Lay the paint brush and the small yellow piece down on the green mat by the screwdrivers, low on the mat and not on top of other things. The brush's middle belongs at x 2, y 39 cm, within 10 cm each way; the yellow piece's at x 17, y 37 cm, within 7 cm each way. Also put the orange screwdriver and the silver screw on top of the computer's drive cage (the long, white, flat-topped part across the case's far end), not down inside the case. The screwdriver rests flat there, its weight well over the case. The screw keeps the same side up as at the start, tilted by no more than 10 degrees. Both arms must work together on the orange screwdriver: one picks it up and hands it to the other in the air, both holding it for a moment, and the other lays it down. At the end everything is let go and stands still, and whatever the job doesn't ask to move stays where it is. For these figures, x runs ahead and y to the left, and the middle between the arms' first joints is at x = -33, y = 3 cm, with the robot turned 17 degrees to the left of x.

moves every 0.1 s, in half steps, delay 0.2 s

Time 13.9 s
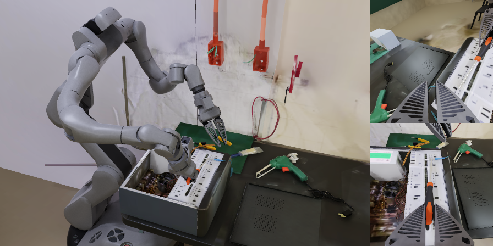C534 R511781557523587543590497457018e410711545 L548771604540568438409524467017e482748714

R508522497 L548556568498472511500
R501528502 L536562568497476514500e444528493
R500522500e504494499 L518574566497482514500e435530496
R500516500e503488497 L502580559497486514500
R508494493499500498516 L492584558498490513500
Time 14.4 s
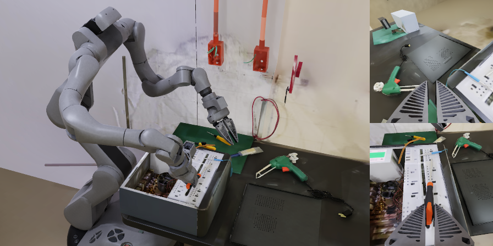C534 R511786556523588543588500453018e411710545 L562783621548570447418515445017e472753715

R508492493499500498516 L485586557498494513500
R504498499500500500513 L481588558498496513500
L478588557498496513500
R496478489500500500528 L481584547500496511500e452512513
R490456478500500500528e492472490 L484580538499496509500e458510509
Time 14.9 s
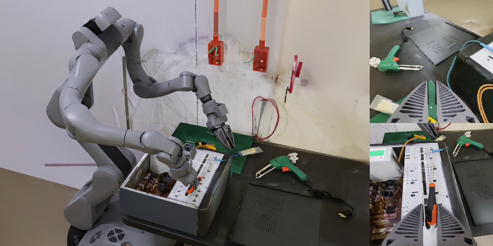C534 R512787555523588543588500453032e412708544 L560802635544573448420505440017e459759719

R490430472499502498515e490462489 L489574521500498506500
R498412471 L494572513
R499428479 L498560505
R504440482 L497550503
R510458488 L498528501
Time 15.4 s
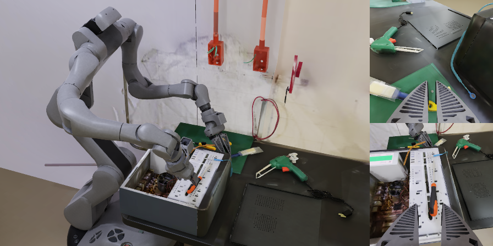C534 R508776552521588543588502453058e410702543 L558820642541575449421501438017e452760722

R512474493 L498512501
R504492501 L501504502
L501504502
L501504504
hold
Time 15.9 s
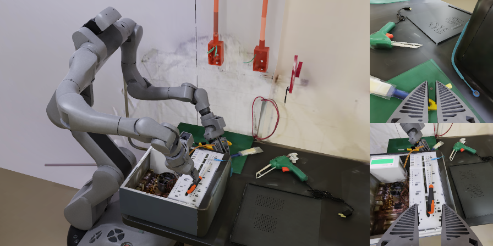C534 R509770550523588542588500453058e410697542 L557825642541575449421501438017e450761721

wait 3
L500510500
L499518498
L499514498
L499508498
L501506497
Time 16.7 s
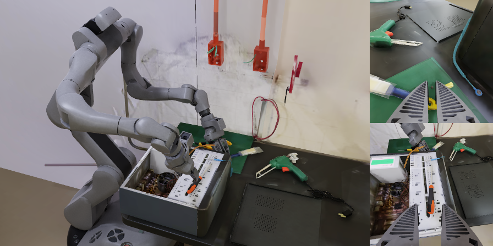C534 R509769550523588542588500453058e410697542 L557827642541576449421501438017e450761721

Le505500509
Le506500511
L499502504500500500490
L499502504500500500490
L499502504
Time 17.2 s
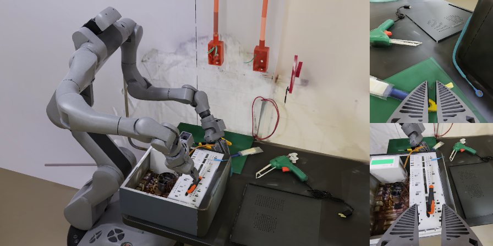C534 R509769550523588542588500453058e410697542 L557828641541575448421500438014e450761722

hold
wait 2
L501488502
L501476502
L499470498
L501468497
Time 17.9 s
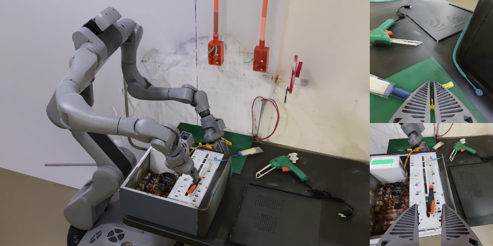C534 R509769550523588542588500453058e410697542 L557827642541575449422500438006e450761723

L503468497
L503466497
L503474497
L503484497
L501492497
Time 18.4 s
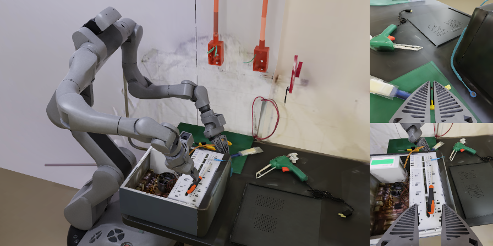C534 R509769550523588542588500453058e410697542 L557821642541575449422500438006e452760723

L501494497
L501496497
L501496497
L501496497
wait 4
L504466492497498499500
L509432484495498498500
L516402479493496494500
